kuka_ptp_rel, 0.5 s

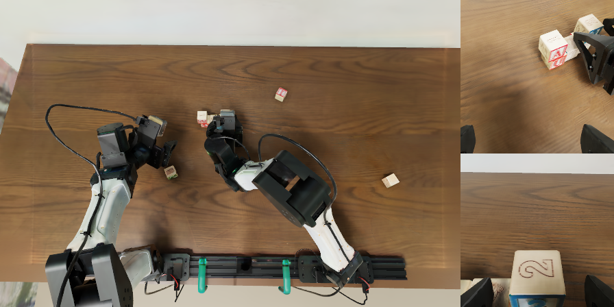R joints 48 132 65 45 44 15, 443 57 50, 96 1 -28, 2 -100 2, 60. L joints 10 76 36 -8 32 26, 343 229 125, 68 -40 -62, -48 -88 4, 69. Camera 27 37 896, 33 1 -94, 1 -100 0

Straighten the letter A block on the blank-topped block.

R: PTP_REL {A1 1.80, A2 -11.35, A3 -6.19, A4 -6.95, A5 0.68, A6 1.85}
R: GRIP(59.8)
L: PTP_REL {A1 -15.09, A2 15.97, A3 23.96, A4 -18.18, A5 -17.94, A6 -13.60}
L: GRIP(70.2)
